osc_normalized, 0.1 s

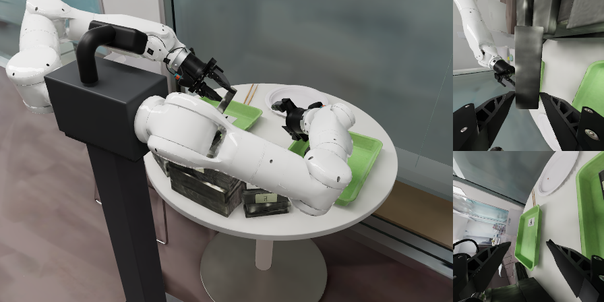R 536 -165 185, 44 80 -42, 9 -50 -86, 65. L 456 -21 266, 17 -82 -55, -1 56 -83, 41. Camera -537 -608 922, 69 41 -60, 50 -86 -1

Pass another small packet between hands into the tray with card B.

[-0.069, 0.060, 0.068, 0.153, 0.012, 0.024, -0.85, 0.080, -0.028, -0.018, -0.176, -0.033, 0.015, 0.29]
